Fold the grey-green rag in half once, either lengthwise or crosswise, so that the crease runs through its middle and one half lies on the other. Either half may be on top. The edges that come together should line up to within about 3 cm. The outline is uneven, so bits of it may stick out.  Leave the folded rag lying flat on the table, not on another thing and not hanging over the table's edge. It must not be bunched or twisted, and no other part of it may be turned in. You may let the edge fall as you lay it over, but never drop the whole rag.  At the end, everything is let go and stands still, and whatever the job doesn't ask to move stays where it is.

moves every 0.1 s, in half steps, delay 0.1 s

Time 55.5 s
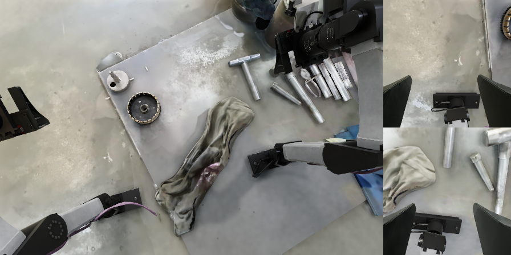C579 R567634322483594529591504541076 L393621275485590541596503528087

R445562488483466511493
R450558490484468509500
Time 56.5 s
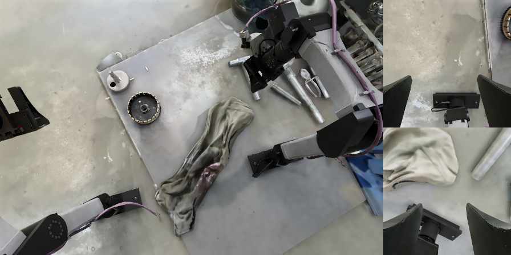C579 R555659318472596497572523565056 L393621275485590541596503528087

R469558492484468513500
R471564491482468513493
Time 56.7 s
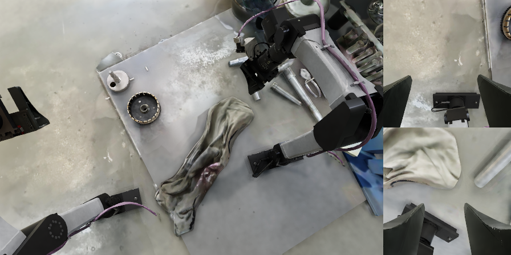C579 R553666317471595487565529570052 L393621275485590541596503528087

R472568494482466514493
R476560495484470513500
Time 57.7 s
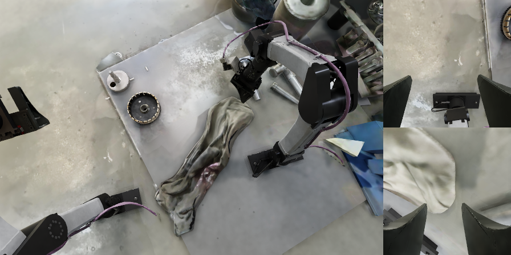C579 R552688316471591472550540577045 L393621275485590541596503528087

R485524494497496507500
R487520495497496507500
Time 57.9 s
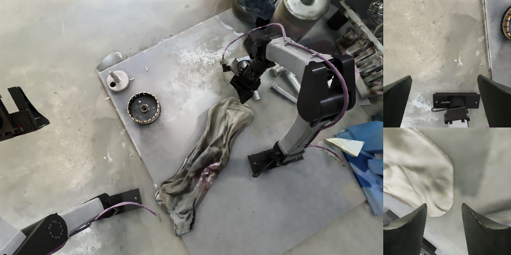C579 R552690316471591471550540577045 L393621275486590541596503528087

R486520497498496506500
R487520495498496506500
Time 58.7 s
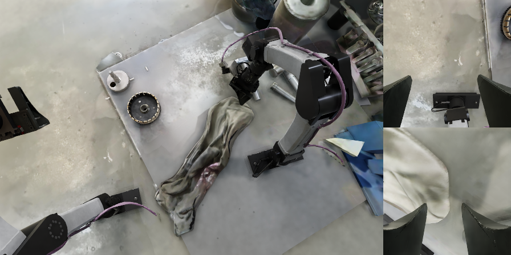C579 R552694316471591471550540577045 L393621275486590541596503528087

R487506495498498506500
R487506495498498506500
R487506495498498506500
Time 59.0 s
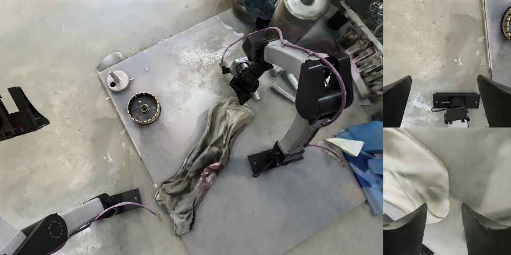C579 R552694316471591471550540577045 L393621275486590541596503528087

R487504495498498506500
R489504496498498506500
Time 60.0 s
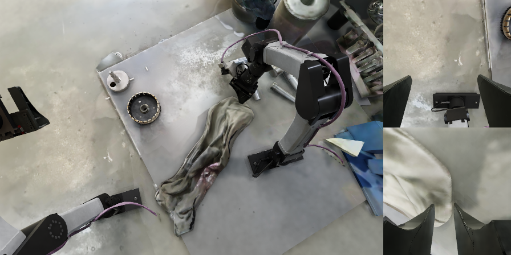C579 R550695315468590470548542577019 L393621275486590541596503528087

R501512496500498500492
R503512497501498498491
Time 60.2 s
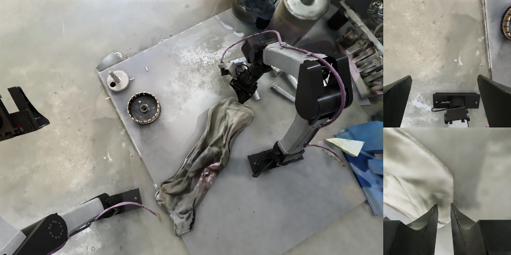C579 R550695315468590470548543577014 L393621275486590541596503528087

R504512500499498497495
R506512500499498497491
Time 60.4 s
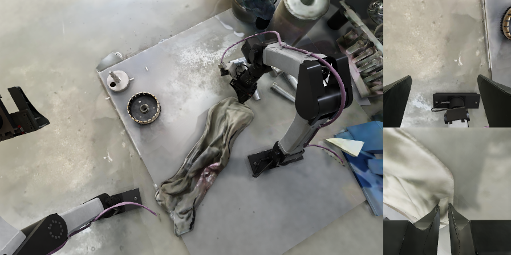C579 R550695315467590470548543576010 L393621275486590541596503528087

R506512500499498497491
R506512500501498498492
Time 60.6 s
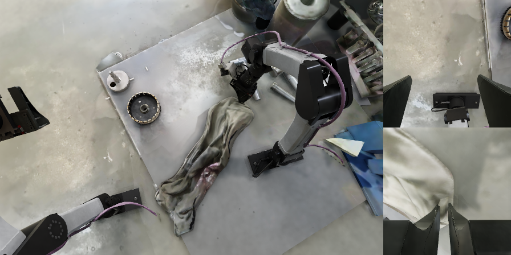C579 R550695315467590470548543576010 L393621275486590541596503528087

R506512500
R506512500
R504482495
R501452492
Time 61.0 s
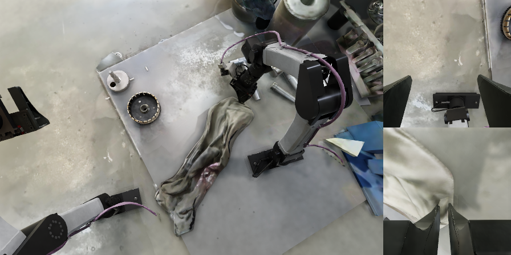C579 R550695315467590470548543576010 L393621275486590541596503528087

R495424490
R487398495509500504492
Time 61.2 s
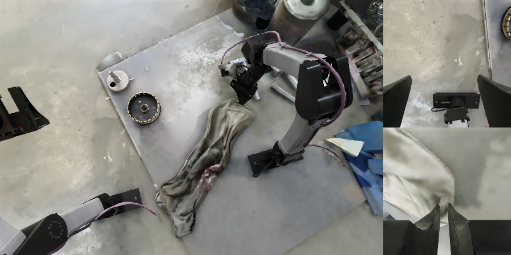C579 R551693310469588464548547574009 L393621275485590541596503528087

R477378504519502507492
R471366502522504510492
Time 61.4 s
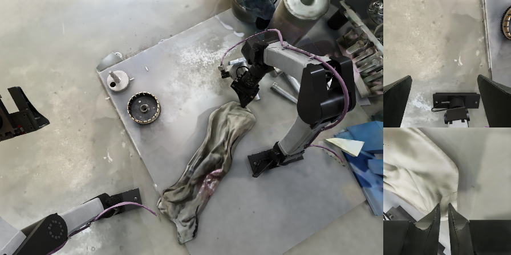C579 R550687309469588464548547574009 L393621275486590541596503528087

R476400506518504509492
R482438514515504506492
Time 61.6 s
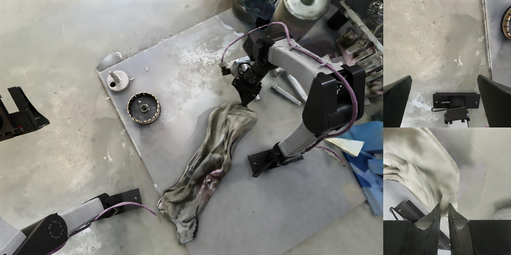C579 R548679308468589467547545576009 L393621275486590541596503528087

R491466518511504504492
R494470515510504502492
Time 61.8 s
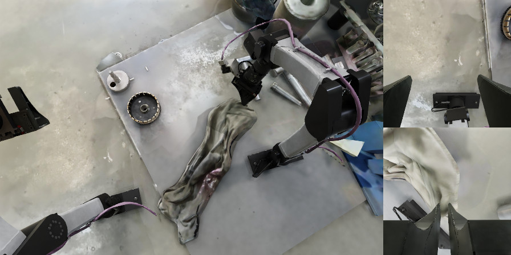C579 R547677308467589469547545576009 L393621275486590541596503528087

R494470515510504502492
R494470515510504502492
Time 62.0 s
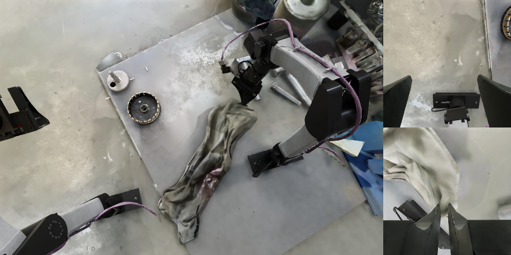C579 R547676308467589469547545576009 L393621275486590541596503528087

R494474515509502504492
R498480512507502503492
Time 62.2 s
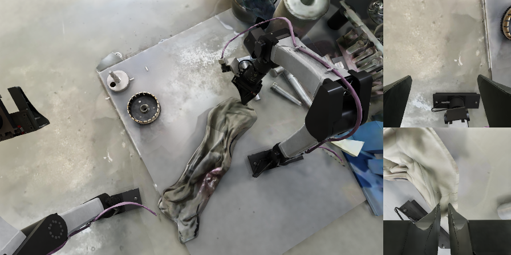C579 R547675308466589470547544577009 L393621275486590541596503528087

R500490506
R501496503
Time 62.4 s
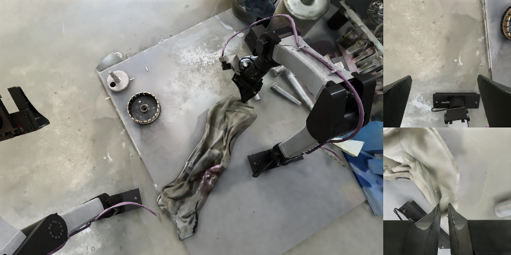C579 R547673309465590472547542577009 L393621275486590541596503528087

hold
hold
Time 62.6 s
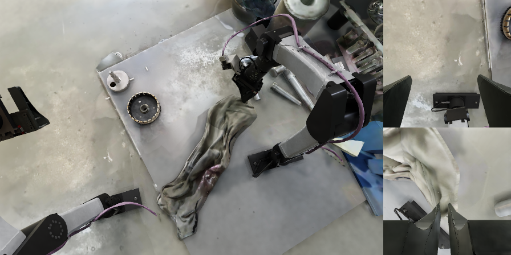C579 R547673309465590472547542577009 L393621275486590541596503528087

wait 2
R487460478501502503492
R472422455502502505492
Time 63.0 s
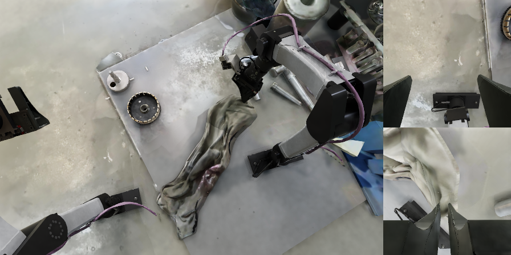C579 R547672309465590472548543577009 L393621275486590541596503528087

R457392439507504509492
R447386435508504512492
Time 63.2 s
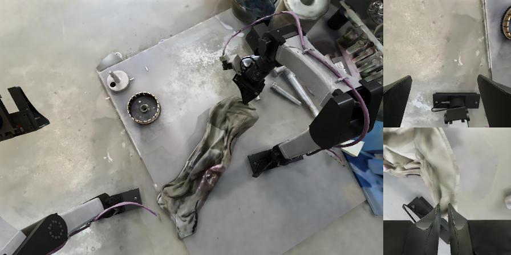C579 R544662303464590474547541578009 L393621275486590541596503528087

R448392429505508510492
R447400426503510510492
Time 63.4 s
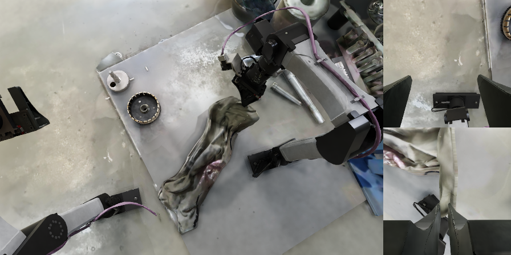C579 R541655299462590477546540579009 L393621275486590541596503528087

R444402421501510509492
R443402419497510507492
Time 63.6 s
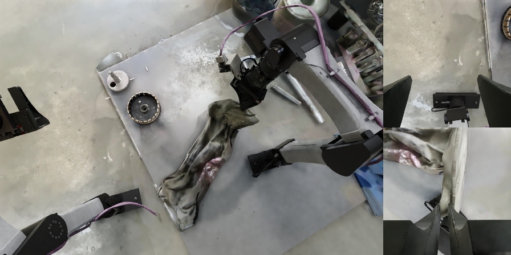C579 R536644291460589479545539580009 L393621275486590541596503528087

R441406414496510505492
R438412410494510504492
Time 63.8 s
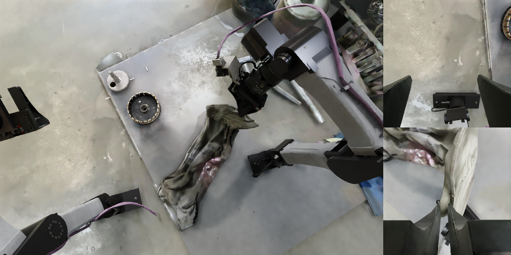C579 R533637286458589480545539580009 L393621275486590541596503528087

R437422406495512502492
R437430406496514499492
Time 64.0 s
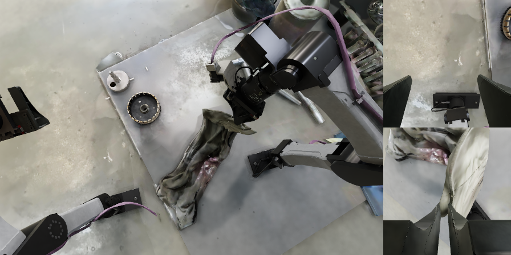C579 R527629278456587479543541581009 L393621275486590541596503528087

R444450415498514495492
R450466428499516491492
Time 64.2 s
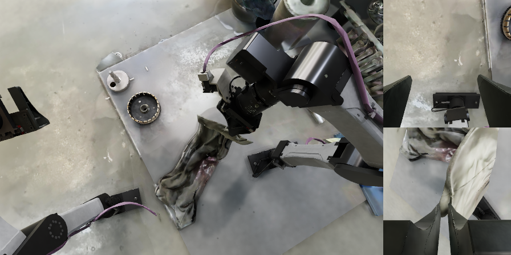C579 R521621266453586479541542581009 L393621275486590541596503528087

R452482441500516487492
R461498466502514488492
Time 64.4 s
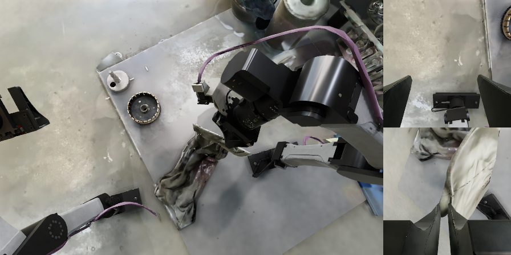C579 R519618261453586479542542580009 L393621275486590541596503528087

R457508467505514487492
R453512459507512488492
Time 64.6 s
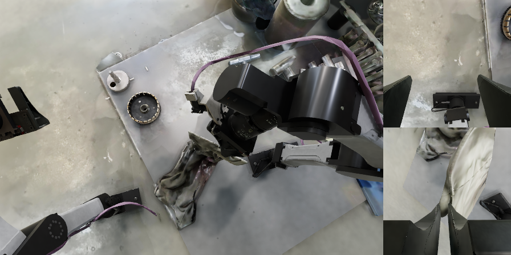C579 R516616256454587480544542580009 L393621275486590541596503528087

R442512444509510488492
R452514463508510490492
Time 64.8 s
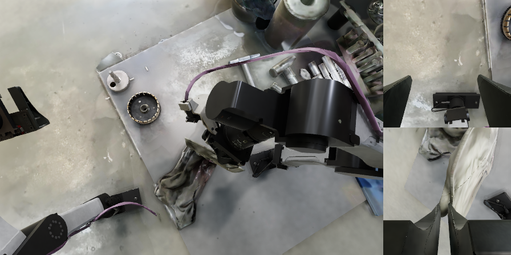C579 R514616252456588480544540580009 L393621275486590541596503528087

R450518464510512491492
R446518456514510492492
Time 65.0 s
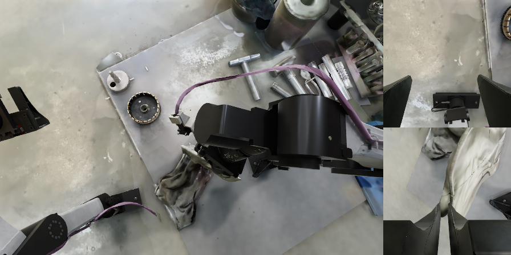C579 R511616247458589481545539580009 L393621275486590541596503528087

R438520443514508490492
R448522461514510492492
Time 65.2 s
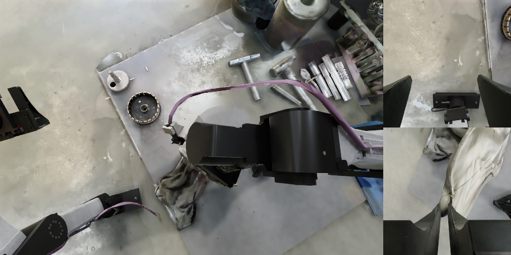C579 R508616242458589483545537581009 L393621275486590541596503528087

R452532463514510490492
R452536458515510493492
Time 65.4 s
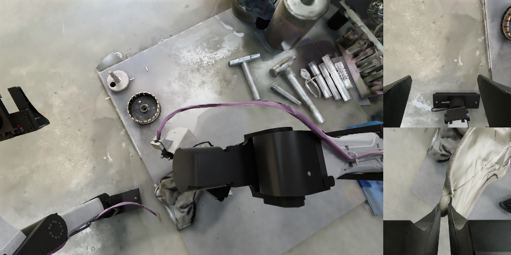C579 R504616237460590484546535581009 L393621275486590541596503528087

R445540443515508493492
R453538459514508492492
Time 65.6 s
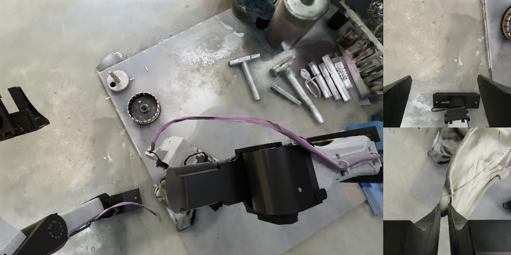C579 R501618231461591487547532582009 L393621275486590541596503528087

R452546463514508492492
R451552460515508495492
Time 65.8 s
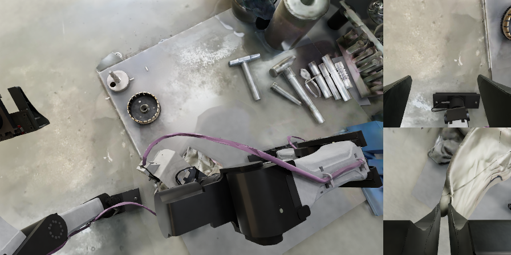C579 R499620228463592488548530582009 L393621275486590541596503528087

R447560448515506495492
R453554459512504496492
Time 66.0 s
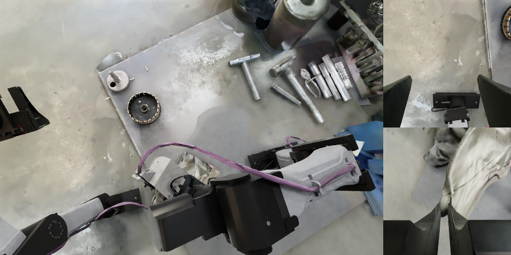C579 R496623222464593490549528583009 L393621275486590541596503528087

R455560466515506495492
R456568464515506495492
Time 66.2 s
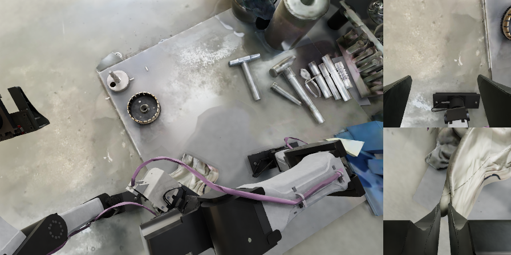C579 R493627219465593491550526583009 L393621275486590541596503528087

R452580456517504496492
R460572470517504496492
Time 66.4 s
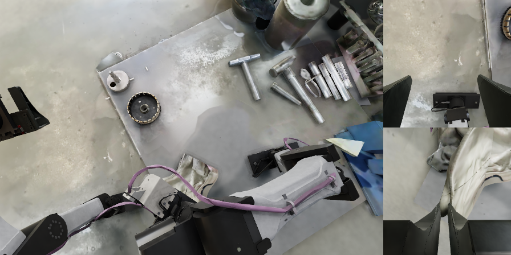C579 R491629216465593492549526583009 L393621275486590541596503528087

R466582477517504494492
R466592477518504492492
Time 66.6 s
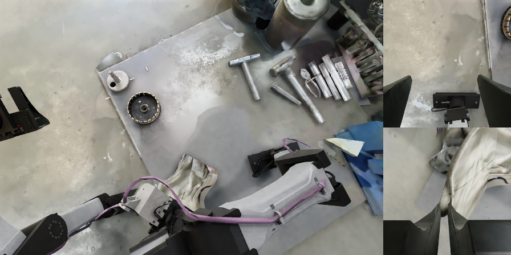C579 R489632212465593492549525583009 L393621275486590541596503528087

R466610470521504489492
R475604480522504487492
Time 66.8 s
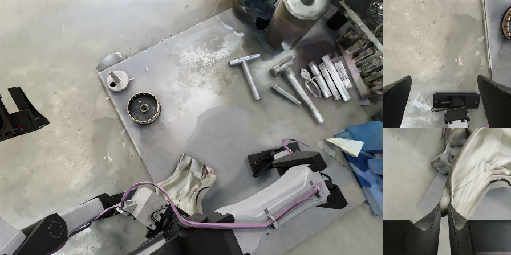C579 R486635209464593493549525583009 L393621275486590541596503528087

R476604478522504487492
R471600474521504491492
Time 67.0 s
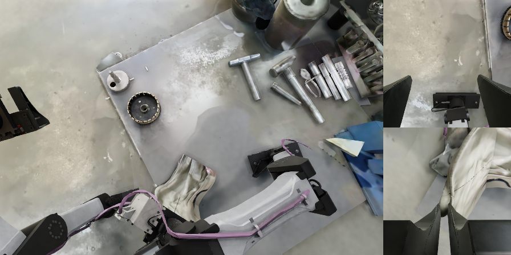C579 R484642206467594496550521584009 L393621275486590541596503528087

R467608464521504491492
R473590475518502492492
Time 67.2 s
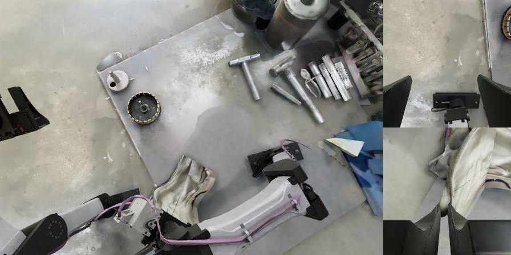C579 R482648203469595499551518584009 L393621275486590541596503528087

R471584474517502494492
R470578472518502496492
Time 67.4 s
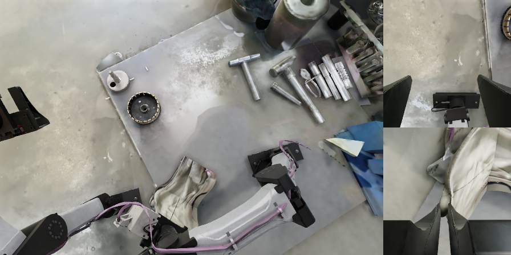C579 R481652201471596500551516584009 L393621275486590541596503528087

R468590471521502495492
R472596477522502493492
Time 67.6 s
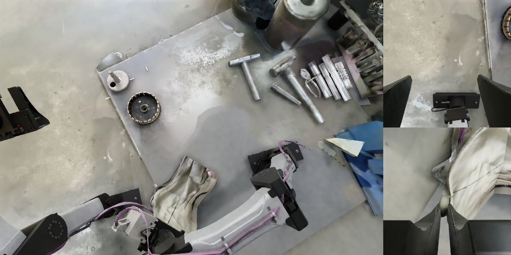C579 R479656196470595500551516585009 L393621275486590541596503528087

R479592488522502493492
R482586496522502493492
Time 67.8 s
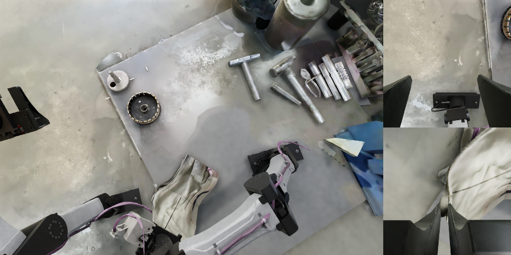C579 R477659194471596502551514585009 L393621275486590541596503528087

R485584499522502493492
R489578502520502493492
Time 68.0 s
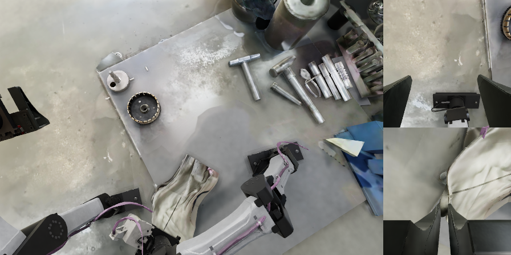C579 R476660193470595503551513585009 L393621275486590541596503528087

R490578505520502493492
R491578507520502493492
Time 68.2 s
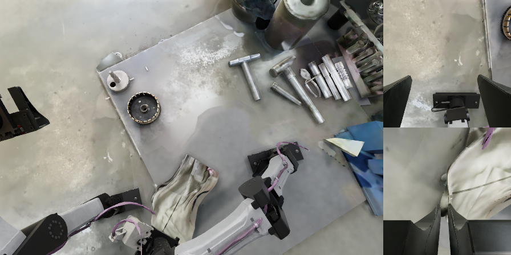C579 R476662192470595504551513585009 L393621275486590541596503528087

R492580505521502491492
R492582505521502491492
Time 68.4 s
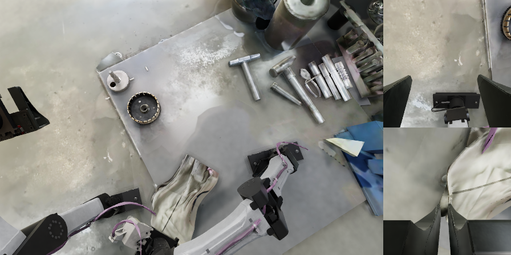C579 R475663192470595504551512585009 L393621275486590541596503528087

R492584505519502490492
R493584506519502490492
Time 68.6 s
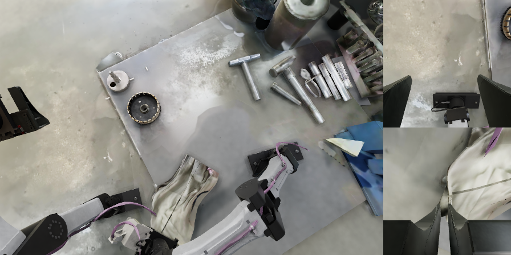C579 R475664191471595505551511585009 L393621275486590541596503528087

R495578509518502492492
R498574512518502492492
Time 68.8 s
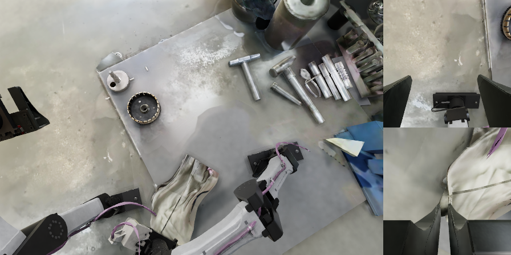C579 R474665191471595505551511585009 L393621275486590541596503528087

R500572513518502492492
R500572513518502492492
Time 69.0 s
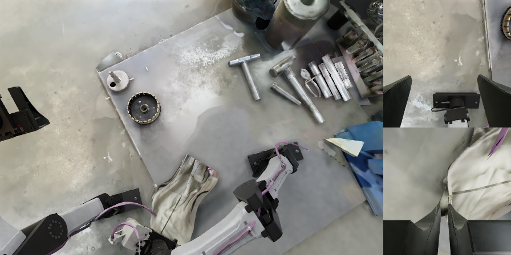C579 R474665191471595505551511585009 L393621275486590541596503528087

R500572513518502492492
R500572513518502492492
R501568515517502489492
